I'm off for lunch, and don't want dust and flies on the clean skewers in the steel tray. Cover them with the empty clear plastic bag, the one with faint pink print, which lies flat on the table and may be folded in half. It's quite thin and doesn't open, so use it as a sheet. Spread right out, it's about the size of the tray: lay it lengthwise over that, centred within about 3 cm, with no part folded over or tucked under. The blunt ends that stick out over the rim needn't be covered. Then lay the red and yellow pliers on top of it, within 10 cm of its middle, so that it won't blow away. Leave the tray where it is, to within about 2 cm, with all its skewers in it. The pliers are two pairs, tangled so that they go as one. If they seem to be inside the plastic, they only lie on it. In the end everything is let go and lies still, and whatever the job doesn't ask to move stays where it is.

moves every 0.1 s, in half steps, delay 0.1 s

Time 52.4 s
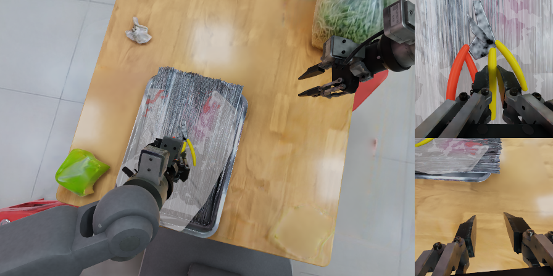C580 R547636302450587502507501600038e614544218 L477661271514589544595501470019e384574208

hold
hold
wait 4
L500488500
L500476500
L489450506
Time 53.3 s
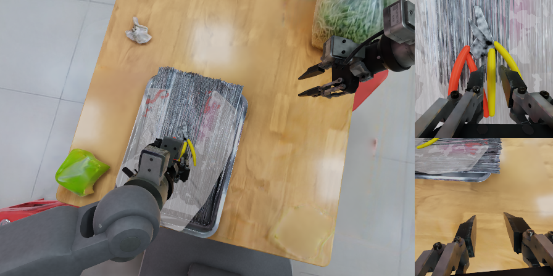C580 R547636302450587502507501600038e614544218 L477660270513589544595501470021e382572208

L475436508
L452432517e450426516
L438438520e441406513
L415446527504500499508
L407454526502500500508
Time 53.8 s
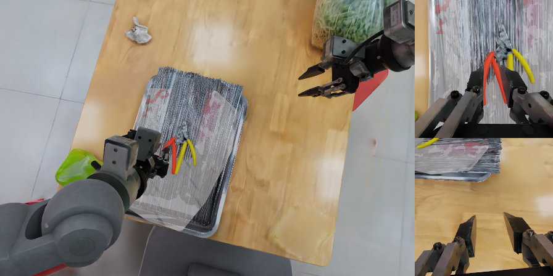C580 R547636302450587502507501600038e614544218 L464646274514589544595500470023e373554209

L395460526500500502509
L397460528502500500505
L395462526502500502507
L392464524500500502505
L397466526500500502507
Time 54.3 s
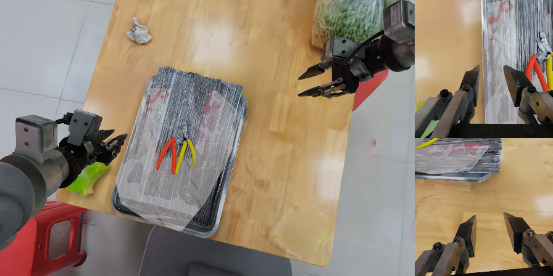C580 R547636302450587502507501600038e614544218 L439636280515588544595499470034e363523207

L397466526
L426476517
L445486512
L478494503
L488498502
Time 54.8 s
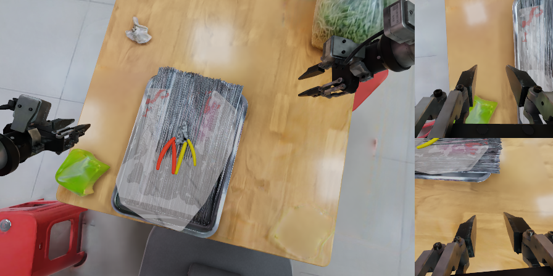C580 R547636302450587502507501600038e614544218 L423631284514588545595501470039e363503206

L500500500
hold
hold
hold
hold
